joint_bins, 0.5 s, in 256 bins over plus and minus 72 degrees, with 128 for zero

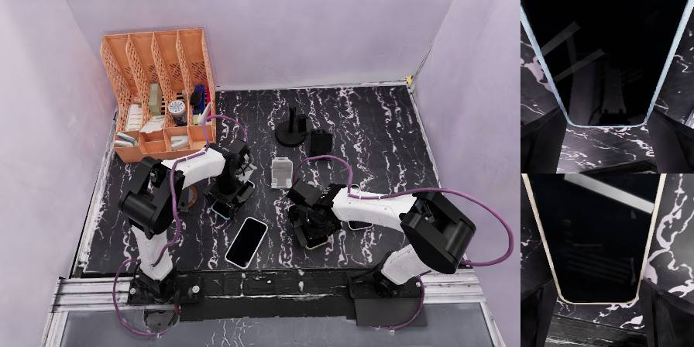R joints 51 86 43 -38 5 29, 146 -126 15, 17 7 -98, 37 -93 0, 76. L joints -33 108 67 -50 0 4, 246 150 13, -1 1 -100, -59 -81 0, 76. Camera -183 17 957, 50 1 -86, -2 -100 -3

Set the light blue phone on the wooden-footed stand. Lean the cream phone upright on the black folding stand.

97 91 120 129 128 101 101 131 102 129 115 114 155 98
